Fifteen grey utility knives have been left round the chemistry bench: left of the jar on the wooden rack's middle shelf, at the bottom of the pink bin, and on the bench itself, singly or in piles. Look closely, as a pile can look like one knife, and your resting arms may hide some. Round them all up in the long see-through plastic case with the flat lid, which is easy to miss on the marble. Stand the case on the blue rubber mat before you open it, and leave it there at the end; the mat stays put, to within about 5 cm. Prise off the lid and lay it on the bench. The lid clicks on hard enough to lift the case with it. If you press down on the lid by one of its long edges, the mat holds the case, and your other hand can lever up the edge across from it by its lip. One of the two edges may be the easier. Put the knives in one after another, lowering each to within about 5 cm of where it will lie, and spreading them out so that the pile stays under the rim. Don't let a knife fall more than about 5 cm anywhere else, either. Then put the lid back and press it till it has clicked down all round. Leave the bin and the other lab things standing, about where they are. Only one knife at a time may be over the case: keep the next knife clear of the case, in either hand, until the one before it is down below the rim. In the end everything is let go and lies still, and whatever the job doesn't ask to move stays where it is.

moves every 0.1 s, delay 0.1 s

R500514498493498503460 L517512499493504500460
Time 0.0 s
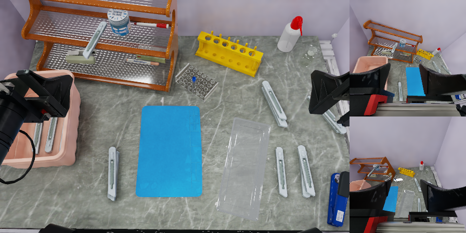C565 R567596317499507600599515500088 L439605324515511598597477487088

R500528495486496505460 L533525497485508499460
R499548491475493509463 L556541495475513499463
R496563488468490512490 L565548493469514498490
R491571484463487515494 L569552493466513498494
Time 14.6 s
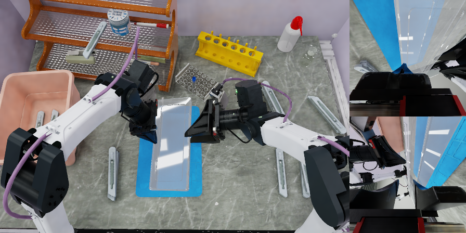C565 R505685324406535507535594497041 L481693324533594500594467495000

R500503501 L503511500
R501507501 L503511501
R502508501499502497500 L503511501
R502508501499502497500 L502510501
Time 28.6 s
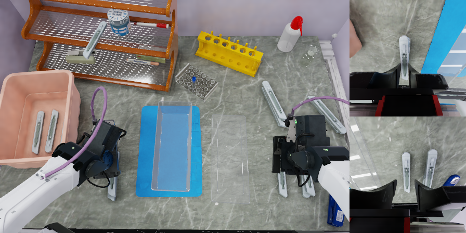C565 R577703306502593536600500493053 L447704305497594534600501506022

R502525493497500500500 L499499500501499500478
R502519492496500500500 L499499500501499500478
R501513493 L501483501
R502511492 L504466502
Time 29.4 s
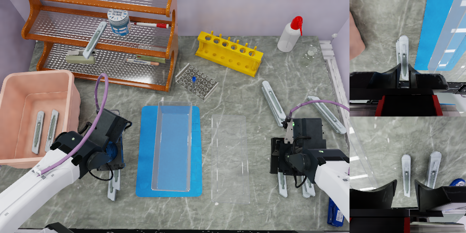C565 R576708306502594535600501493053 L456691309501593537600498503022

R502503496 L567488522497503494490
R502501499 L569489524498502493490
L573487527500502491490
L575486528500503490490
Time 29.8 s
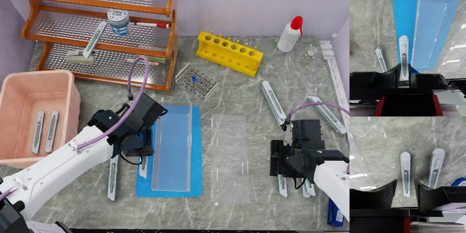C565 R577709305502594533600500493053 L476689316506593535600494497022

L563503522500502491490
L550520516499502492490
L532536507499500494490
L525541506501499495490
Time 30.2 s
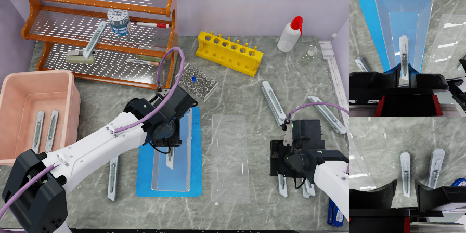C565 R577709305502594533600500493053 L493693322512593534599490493022

L522536504502499495490
L520530503502499495490
L517515505502499495490
L513505506503499495490
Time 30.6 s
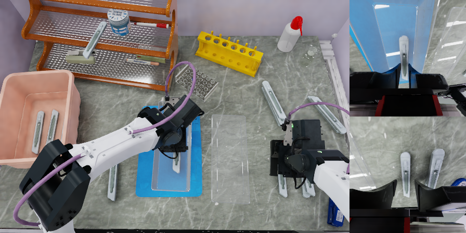C565 R577709305502594533600500493053 L497704322513594533599489493022

L510499504502499496490
L508499502501499497490
L506499501
L505499500
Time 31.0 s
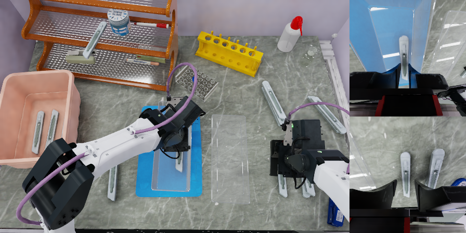C565 R577709305502594533600500493053 L499705323514593534599487493022

L505499500
L504499500
L503500500
hold
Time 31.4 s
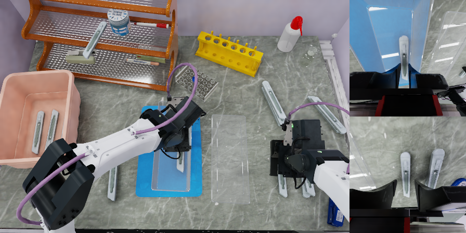C565 R577709305502594533600500493053 L500705323515593535599486494022

hold
hold
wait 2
R500500500500500500460 L500499501501500500514
R500500500500500500460 L500499501501500500505
